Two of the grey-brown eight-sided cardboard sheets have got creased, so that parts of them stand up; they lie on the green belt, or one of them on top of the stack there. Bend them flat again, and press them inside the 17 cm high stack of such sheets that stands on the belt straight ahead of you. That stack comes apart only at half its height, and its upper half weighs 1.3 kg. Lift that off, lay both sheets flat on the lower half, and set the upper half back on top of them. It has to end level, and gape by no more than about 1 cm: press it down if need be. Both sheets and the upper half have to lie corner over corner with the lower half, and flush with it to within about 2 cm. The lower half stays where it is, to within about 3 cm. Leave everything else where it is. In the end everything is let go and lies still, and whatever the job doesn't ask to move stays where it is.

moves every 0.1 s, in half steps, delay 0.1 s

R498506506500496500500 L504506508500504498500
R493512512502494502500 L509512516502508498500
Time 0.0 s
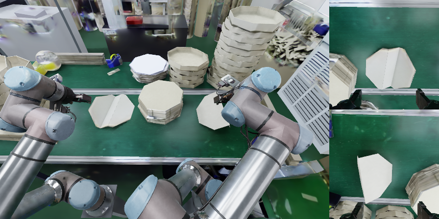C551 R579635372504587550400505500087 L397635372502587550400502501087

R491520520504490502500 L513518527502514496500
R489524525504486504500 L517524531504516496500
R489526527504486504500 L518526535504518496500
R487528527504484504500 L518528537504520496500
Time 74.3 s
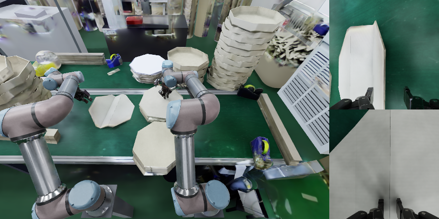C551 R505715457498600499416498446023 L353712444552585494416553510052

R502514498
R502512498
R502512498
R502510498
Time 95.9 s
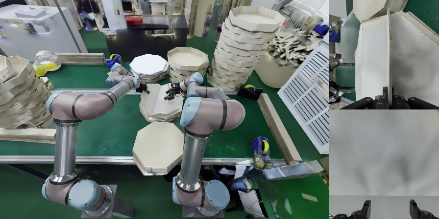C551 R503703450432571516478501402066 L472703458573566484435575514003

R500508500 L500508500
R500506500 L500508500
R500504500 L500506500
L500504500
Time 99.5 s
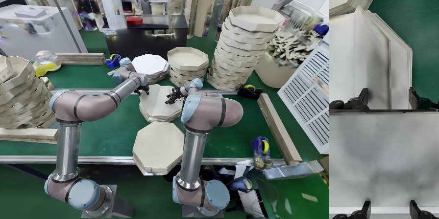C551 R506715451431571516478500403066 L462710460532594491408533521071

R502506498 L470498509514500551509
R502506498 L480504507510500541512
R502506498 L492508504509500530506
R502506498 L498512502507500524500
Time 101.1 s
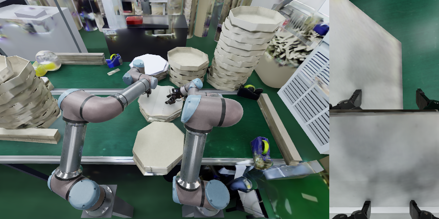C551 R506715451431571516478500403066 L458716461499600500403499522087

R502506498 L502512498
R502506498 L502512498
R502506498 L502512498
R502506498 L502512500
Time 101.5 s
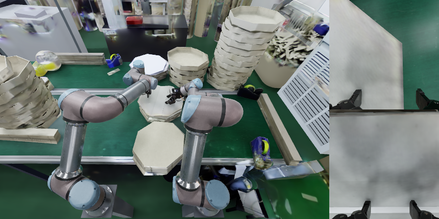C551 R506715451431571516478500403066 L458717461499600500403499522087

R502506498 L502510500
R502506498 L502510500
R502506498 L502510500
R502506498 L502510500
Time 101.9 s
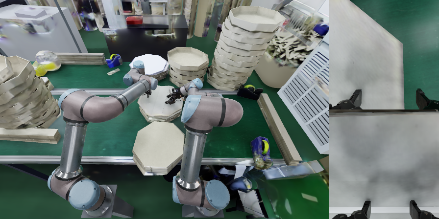C551 R506715451431571516478500403066 L458718461499600499403499522087

R502506498 L502510500
R502506498 L502508500
R502506498 L502506498
R502506498 L500504498
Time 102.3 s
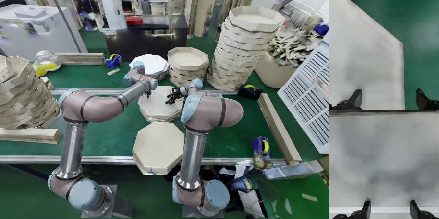C551 R506715451431571516478500403066 L458718461499600500403499522087

R502506498 L500504498
R502506498
R502506498
R502506498
R502506498
R502506498 L502504498
R502508498 L502506498
R502510498 L502508498
R502510498 L502508498
R502510498 L502510498
R502510498 L502510498
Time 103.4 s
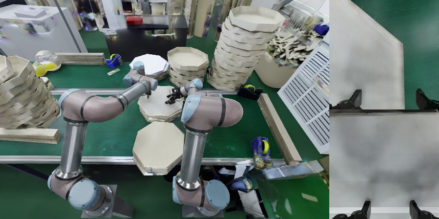C551 R506716451431571516478500403066 L458719461499600500403499522087

R502512498 L502510498
R502512498 L502510498
R500500500 L500500500
hold
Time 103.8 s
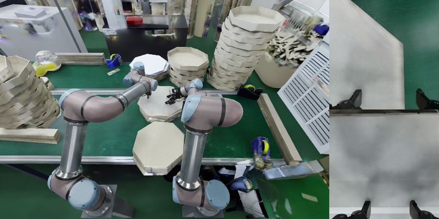C551 R506716451431571516478500403066 L458720461499600500403499522087

hold
R502496498
R502496498
R502494496
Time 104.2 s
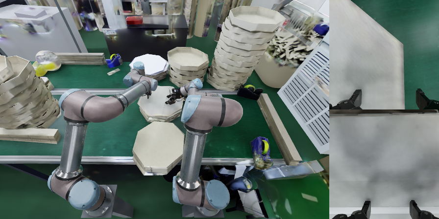C551 R506716451431571516478500403066 L458720461499600499403499522087

R502494496
R502496496
hold
hold
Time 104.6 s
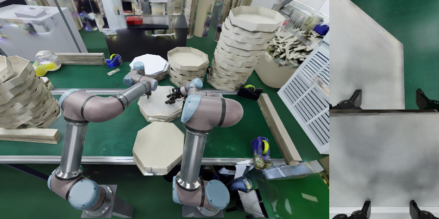C551 R506715450431571516478500403066 L458719461499600499403499522087

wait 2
R500502498
R500504498 L500496500
R500504498 L500494500
R500506498 L500494500
R500506498 L500494500
R502506498 L500492500
R502508498 L500490500
R502508498 L500490500
R500510498 L500488500
R500510498 L500488500
R500510498 L500488500
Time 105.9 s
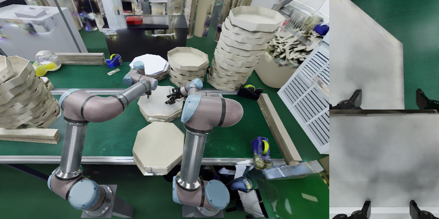C551 R506716450431571516478500403066 L458719461499600499402499522087

R500510498 L500488500
R500510498 L500488500
R500510498 L500490500
R502510498 L500492500
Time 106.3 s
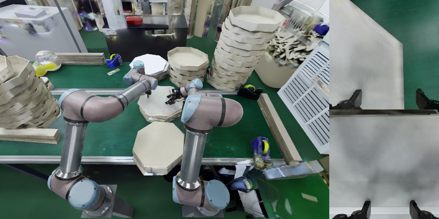C551 R506716450431571516478501403066 L458718461499600499402499522087

R502512498 L500494498
R502512498 L500496498
R500514498
R500514498
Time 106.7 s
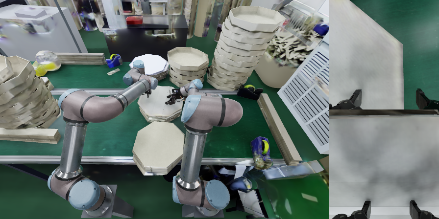C551 R506717450431571516478501403066 L458717461499600499402499522087

R500500500 L500500500
R500500500
R500498500
hold
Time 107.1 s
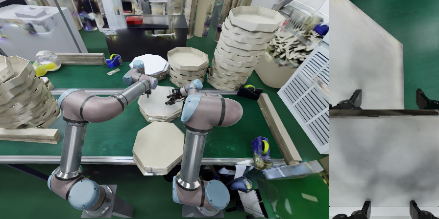C551 R506717450431571516478500403066 L458716461499600499402499522087

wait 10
R500502500
R500504500
hold
R500506500
R500508500
R500508498
R500508498
R500510498
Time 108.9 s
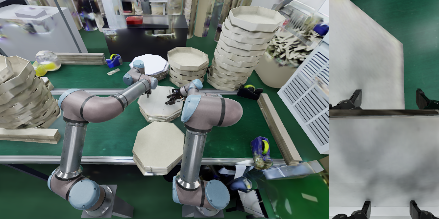C551 R506717451431571516478500403066 L458717461499600499402499522087

R500510498
R500512498
R500512498
R500514498
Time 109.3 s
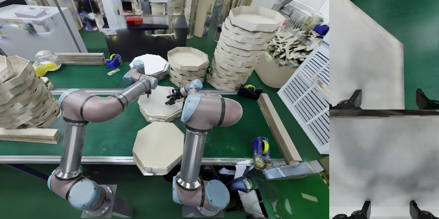C551 R506718451431571516478501403066 L458717461499600499402499522087

R500514498
R500514498
R500512498
R500510498
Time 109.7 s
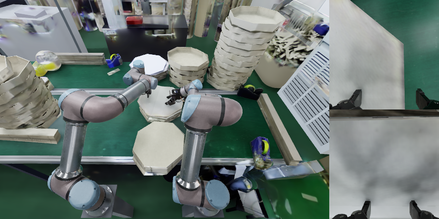C551 R506718451431571516478501403066 L458717461499600499402499522087

R500510498
R502508498
R502508498
R502508498
R502508498
R500508498
R500508498 L500504500
R500508498 L500510500
R500508498 L500512500
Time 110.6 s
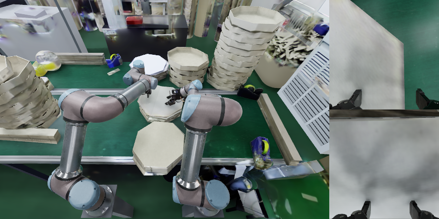C551 R506719451431571516478501403066 L458717461499600499402499522087

R502508498 L500516500
R502508498 L500520500
R502508498 L500522498
R502508498 L500522498
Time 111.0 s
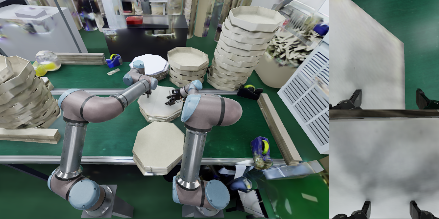C551 R506719451431571516478501403066 L458717462499600500402499522087

R500508498 L498522498
R500508498 L498520498
R500508498 L500520498
R500508498 L500520498
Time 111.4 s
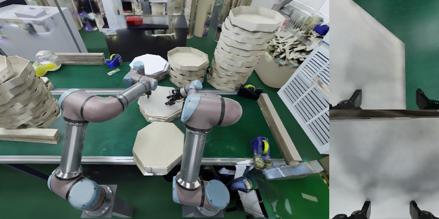C551 R506719451431571516478501403066 L458719462499600500402499522087

R502506498 L500518498
R502506498 L500518498
R502506498 L498518498
R502506498 L498516498
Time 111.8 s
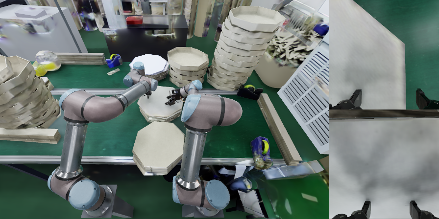C551 R506719451431571516478501403066 L458720462499600500402499522087

R500506498 L498516498
R500506498 L498516498
R500506498 L500516498
R502506498 L500518498
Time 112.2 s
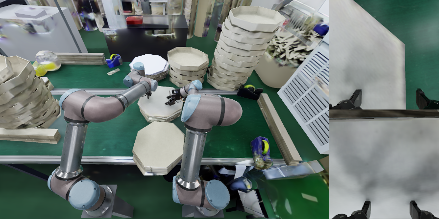C551 R506719451431571516478501403066 L458721462499600500402499522087

R502506498 L500518498
R502506498 L500516498
R502506498 L500516496
R500508498 L500518496
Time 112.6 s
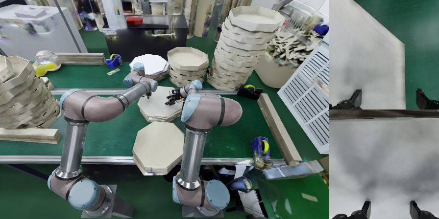C551 R506719451431571516478501403066 L458722462499600500402499522087

R500508498 L500500500
R500508498
R500506498
R502506498
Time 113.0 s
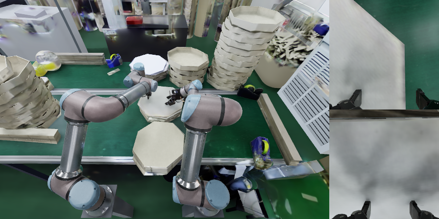C551 R506719451431571516478501403066 L458722462499600500402499522087

R502506498
R502506498
R502506498
R500506498
